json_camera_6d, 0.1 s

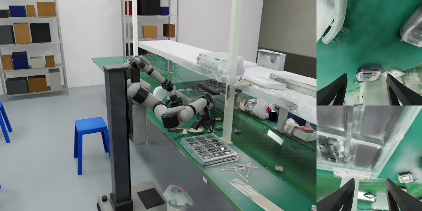R 321 150 1754, 31 81 50, -55 -28 79, 41. L 175 37 2225, 46 87 17, 40 -37 84, 53. Base. Camera 830, 0 -94 -34
{"right": {"position": [0.321, 0.150, 1.754], "rotation": [-0.779, 0.514, -0.358, -0.548, -0.280, 0.789], "gripper": 0.041}, "left": {"position": [0.175, 0.037, 2.225], "rotation": [-0.791, 0.316, 0.524, 0.405, -0.372, 0.835], "gripper": 0.053}, "base": [0.000, 0.000, 0.000]}

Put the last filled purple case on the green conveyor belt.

{"right": {"position": [0.321, 0.150, 1.753], "rotation": [-0.779, 0.514, -0.358, -0.548, -0.280, 0.789], "gripper": 0.042}, "left": {"position": [0.176, 0.036, 2.226], "rotation": [-0.789, 0.317, 0.526, 0.405, -0.374, 0.834], "gripper": 0.054}, "base": [0.000, 0.000, 0.001]}
